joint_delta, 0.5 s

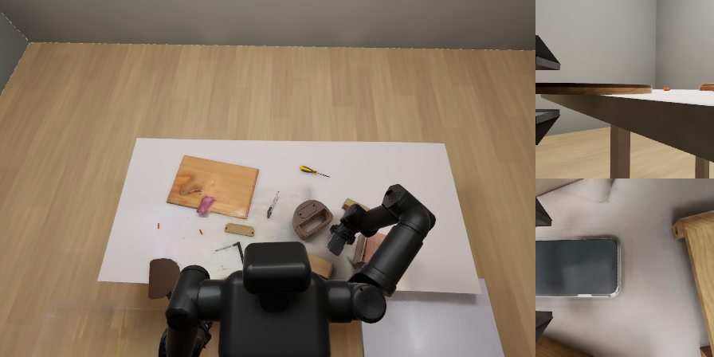R joints 82 -140 -14 -105 2 11 16, 281 -323 49, 0 0 -100, 59 81 0, 77. L joints 32 16 -12 -46 -24 5 83, 12 474 4, 67 75 -1, 0 -1 -100, 38. Camera 6 3 1375, 40 2 -92, 1 -100 -2

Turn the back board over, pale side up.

R500500500500500500500501 L492513505500503499486494
